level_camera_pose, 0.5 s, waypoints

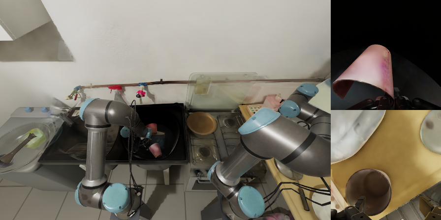R 710 751 534, 8 99 8, -56 11 -82, 87. L -160 1097 510, 49 71 -50, -76 7 -65, 8. Camera 970, -2 75 66, 100 2 0
R678688384508599508444511418087 L460774377549571450424507435008

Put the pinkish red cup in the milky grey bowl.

L433738395554583483437526427000
